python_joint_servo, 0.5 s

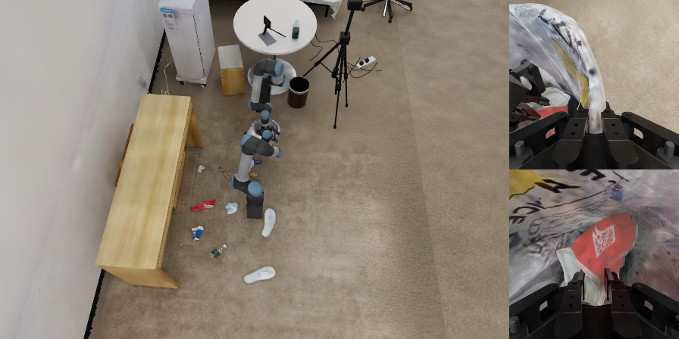R joints -101 -62 125 -161 -86 -26, -47 -73 271, -4 14 -99, 96 26 0, 21. L joints 65 -65 124 -178 -93 17, -132 14 361, -24 -42 -88, -75 65 -11, 7. Camera -81 1750 3136, 3 -45 -89, -100 -7 0
right.servo_j([-1.766, -1.076, 2.184, -2.801, -1.508, -0.462])
right.gripper.move(0.021)
left.servo_j([1.140, -1.135, 2.164, -3.103, -1.615, 0.299])
left.gripper.move(0.007)

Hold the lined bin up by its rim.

right.servo_j([-1.767, -1.056, 2.184, -2.819, -1.509, -0.462])
right.gripper.move(0.000)
left.gripper.move(0.000)
